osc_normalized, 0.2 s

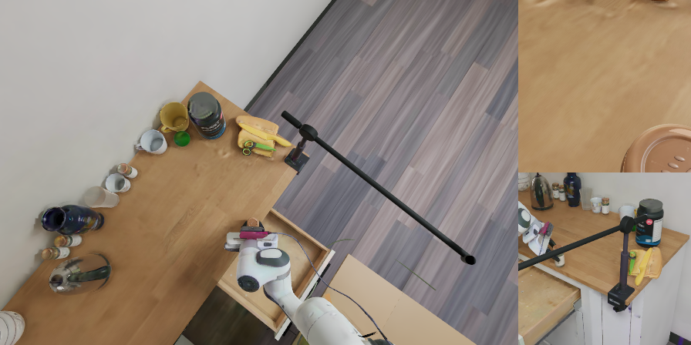R 559 -175 58, 32 -47 -82, -82 -57 0, 49. Camera 525 -169 1230, 12 -17 -98, -81 -59 0

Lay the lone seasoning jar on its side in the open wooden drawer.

[-0.009, -0.003, 0.094, 0.000, 0.000, 0.000, 0.90]
